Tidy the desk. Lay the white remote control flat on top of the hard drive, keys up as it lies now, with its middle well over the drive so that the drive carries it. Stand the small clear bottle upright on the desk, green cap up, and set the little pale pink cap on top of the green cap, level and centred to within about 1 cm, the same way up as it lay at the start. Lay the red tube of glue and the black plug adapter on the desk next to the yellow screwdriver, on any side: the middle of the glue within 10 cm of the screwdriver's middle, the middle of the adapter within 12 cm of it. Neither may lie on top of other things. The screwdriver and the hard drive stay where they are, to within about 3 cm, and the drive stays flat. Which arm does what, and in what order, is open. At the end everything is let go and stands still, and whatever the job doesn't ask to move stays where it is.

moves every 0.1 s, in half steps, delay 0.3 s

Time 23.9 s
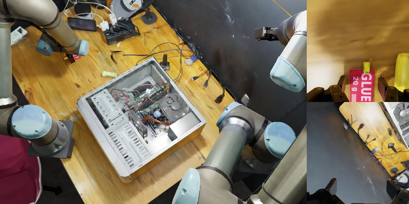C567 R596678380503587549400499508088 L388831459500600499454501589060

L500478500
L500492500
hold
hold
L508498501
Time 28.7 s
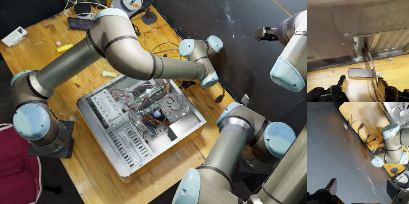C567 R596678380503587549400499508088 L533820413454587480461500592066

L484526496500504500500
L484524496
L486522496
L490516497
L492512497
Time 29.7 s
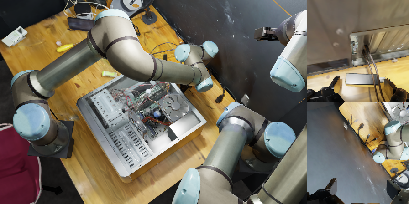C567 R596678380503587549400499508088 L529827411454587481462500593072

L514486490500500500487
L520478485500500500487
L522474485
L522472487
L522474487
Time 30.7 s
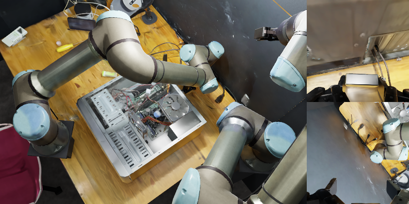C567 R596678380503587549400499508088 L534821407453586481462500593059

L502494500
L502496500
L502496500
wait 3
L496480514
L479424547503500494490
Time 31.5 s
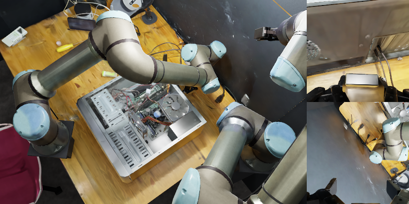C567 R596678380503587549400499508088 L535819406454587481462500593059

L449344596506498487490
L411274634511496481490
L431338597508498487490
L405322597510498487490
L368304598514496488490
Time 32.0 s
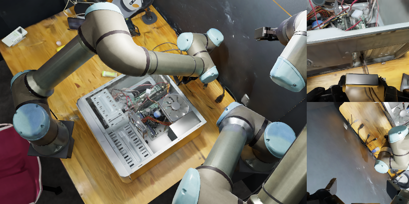C567 R596678380503587549400499508088 L530802417458589482462500592059

L380322587512496490490
L372336570514496490490
L364350555511498492490
L330322558516496490490
L386388532509498493490
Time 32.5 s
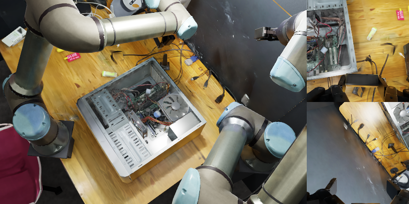C567 R596678380503587549400499508088 L506761438468594490459496591059

L446452512
L487490504
hold
hold
hold
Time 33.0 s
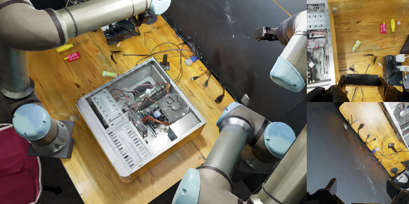C567 R596678380503587549400499508088 L482736446473596496457492590059

L487526516499500504490
L449590559497498508490
L387680609494498513490
L314760636487496518490
L359688590490498515490
L322706571486496514490
L287724547484496514490
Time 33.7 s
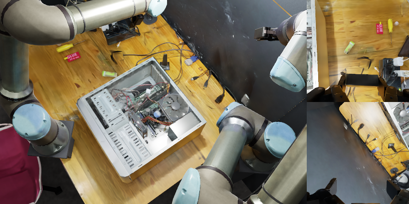C567 R596678380503587549400499508088 L470755458468595493457492590059

L304700538486496512490
L319672505486498510490
L338646486487498508490
L329652481485498508490
L421568486493498505490
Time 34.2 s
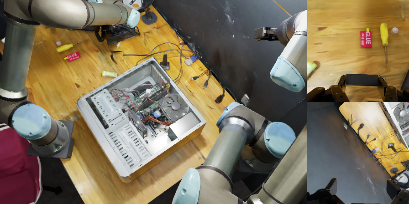C567 R596678380503587549400499508088 L429802472459590483455497589059

L479518495
hold
hold
hold
L500508500
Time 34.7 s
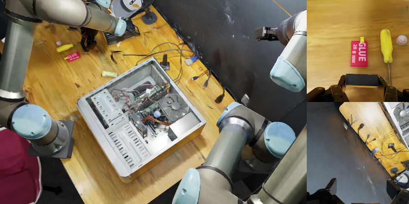C567 R596678380503587549400499508088 L407821470456587476454500589059

L500514500
L500520500
L500520500
L500518500
L500514500
L500508500500500500515
L500504500500500500515
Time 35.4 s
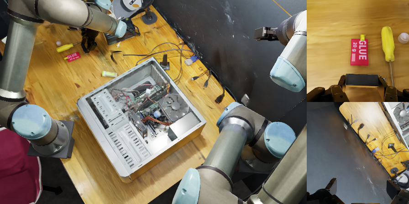C567 R596678380503587549400499508088 L407825470456586476454500589059

L500500500500500500515
L500500500500500500509
hold
hold
hold
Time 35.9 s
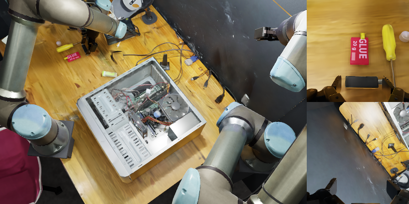C567 R596678380503587549400499508088 L407826470456586476454500589074

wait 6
L500490500
L502480500
L502472500
L502470500
L500470500
L500468500
L500468502
L500468500
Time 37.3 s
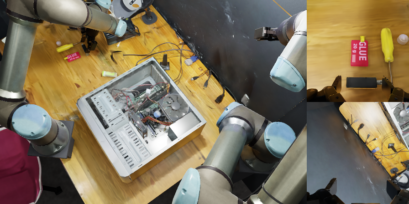C567 R596678380503587549400499508088 L407822470456586476454501589074

L500470500
L500470500
L500480502
L500488502
hold
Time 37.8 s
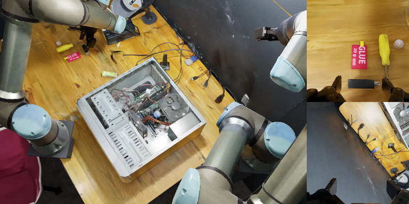C567 R596678380503587549400499508088 L407816470456586476454501589074

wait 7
L503504496500502498500
L512512490499502492500
L523522479498506484500
L537532469500508474500
L546538460501512466500
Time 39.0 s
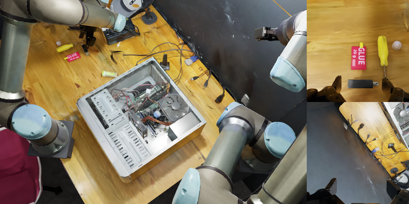C567 R596678380503587549400499508088 L407814470456587477454501589074

L560540452502514460500
L567536445503518456500
L572528440505522452500
L574518436508524449500
L576506435510526449500
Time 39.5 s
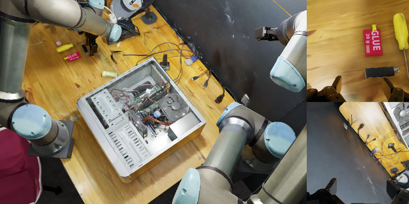C567 R596678380503587549400499508088 L416822462476595480462510592074

L575494430512528449500
L569480429513530451500
L563470431515530454500
L556464434514528458500
L548462438515526464500
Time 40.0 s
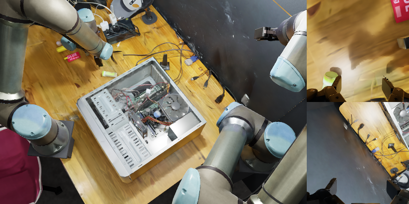C567 R596678380503587549400499508088 L433824448511599488486513598074

L536464447513522470500
L526470459511518477500
L516480474506510485500
L508490487503504494500
L503498494
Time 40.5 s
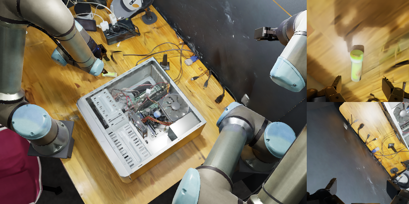C567 R596678380503587549400499508088 L444816435538592494509503600074

hold
hold
hold
L500512500500500500484
L500522500500500500484
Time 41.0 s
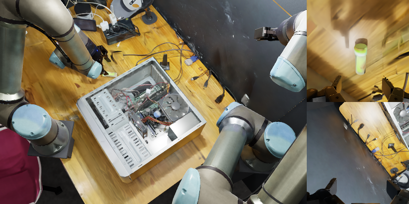C567 R596678380503587549400499508088 L445814432542591495512500599074

L500532500500498500484
L498532498
L498532498
L498532500498498500500
L500532500
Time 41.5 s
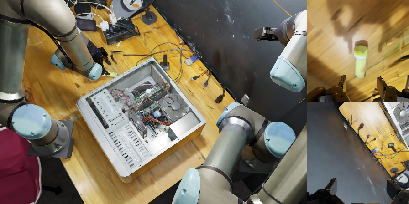C567 R596678380503587549400499508088 L445818433542591495511500599057

L498534500498496500500
L498532498
L498532500
L500528500
L500526500
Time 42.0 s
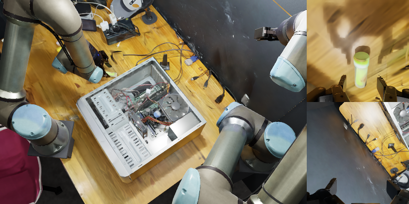C567 R596678380503587549400499508088 L445824432542591495510501600057

L500520500
L498518500
L498510500500498500460
L498506498500498500460
L500502498500498500460
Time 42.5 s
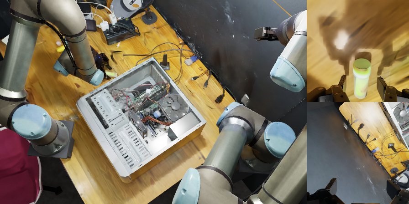C567 R596678380503587549400499508088 L445830433542591495509501600057

L498502498500500500470
L500502498500500500485
L498502498500500500488
L500502498500500500488
L498502498500500502489
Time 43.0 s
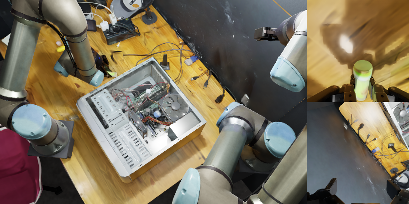C567 R596678380503587549400499508088 L445831433542590496508500600025

hold
hold
hold
hold
hold
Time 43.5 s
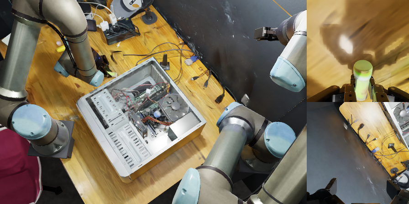C567 R596678380503587549400499508088 L445831433542591496508500600025

hold
L498490498
L498480498
L500472500
L502470502
L502468502
L502468502
L502468502
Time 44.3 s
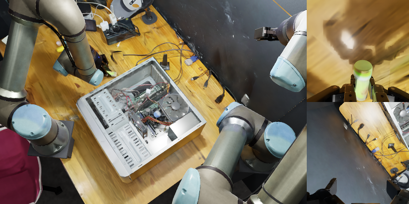C567 R596678380503587549400499508088 L445828432542591496508501600025

L502470502
L502468500
L502468502
L502468500
L502468502
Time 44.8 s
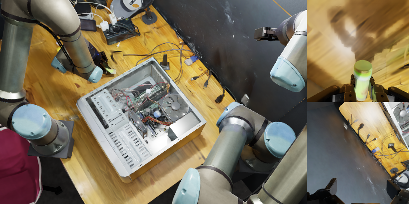C567 R596678380503587549400499508088 L445821432542591496508501600025

L500470500
L500468502
L500480502
L502488502
hold
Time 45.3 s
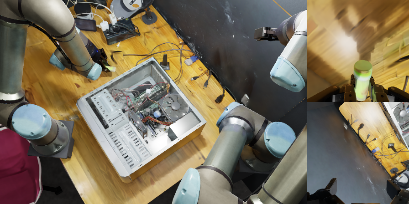C567 R596678380503587549400499508088 L445815432542591496508501600025

hold
L493502503500500502490
L473514508496494512490
L441530515494488525490
L408542523492482539490
L379546524490480551490
L353540523487478561490
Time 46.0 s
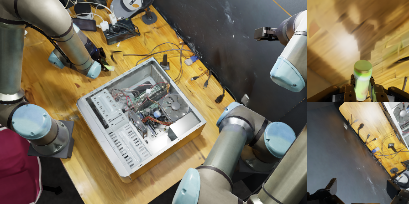C567 R596678380503587549400499508088 L442815433538592495506503600025

L336528518488480567490
L324508514488482569490
L323490510489486571490
L329470509490488569490
L343456507492494566490
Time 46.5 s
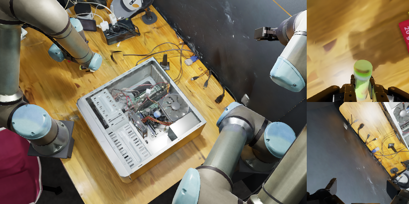C567 R596678380503587549400499508088 L411823437496599489488510599025

L363446510494498556490
L387446510493500547490
L415454512495502536490
L448468508497502522490
L477484505501502510490
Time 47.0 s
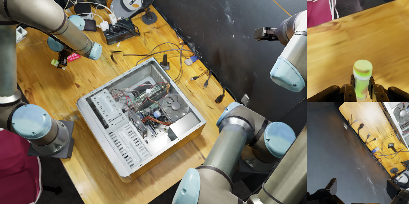C567 R596678380503587549400499508088 L376816438449584481477508597025

L496494501
hold
hold
hold
hold
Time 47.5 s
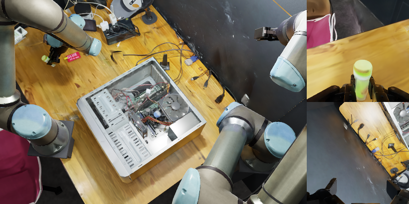C567 R596678380503587549400499508088 L367811439438576480477507597025

L495504503499500506490
L481516505496504526490
L468528513495510550490
L465534521496520566490
L475530531501524561490
L486524526502522543490
L496512514501512520490
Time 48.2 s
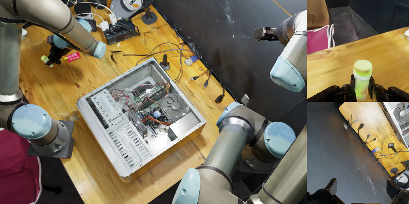C567 R596678380503587549400499508088 L363813441424562481480505598025

L497506504499504506490
L500502500
hold
hold
hold
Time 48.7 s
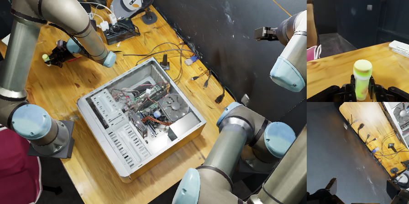C567 R596678380503587549400499508088 L361817445410542491490500600025

L498504498
L498506498
L500512500
L500518500
L500520500
L500516500
L500512500
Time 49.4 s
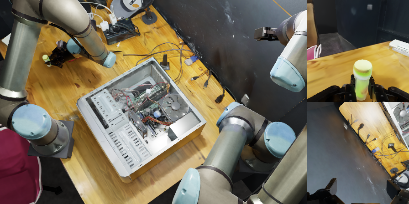C567 R596678380503587549400499508088 L361818445410542491490500600025

L500508500
L500506500500500500527
L500502500500500500527
L500500500500500500527
L500500500500500500518
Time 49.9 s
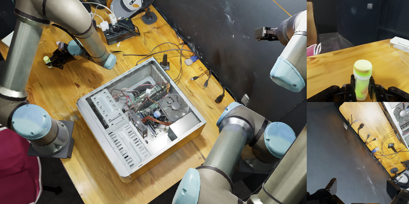C567 R596678380503587549400499508088 L361821445410542491490500600025

L506490501500500500507
L512480502
L518472503500500500505
L520472503
L518472503
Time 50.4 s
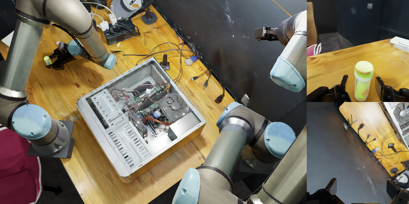C567 R596678380503587549400499508088 L361821445410542491490501600051

L520472503
L518472503
L520472503
L518472503
L520472503
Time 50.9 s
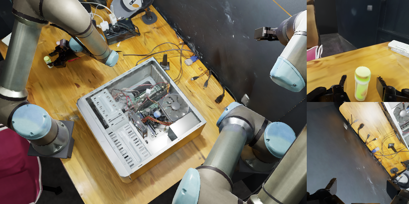C567 R596678380503587549400499508088 L365815445410542491490501600056

L519472505
L519472505
L518472505
L518472503
L520472503
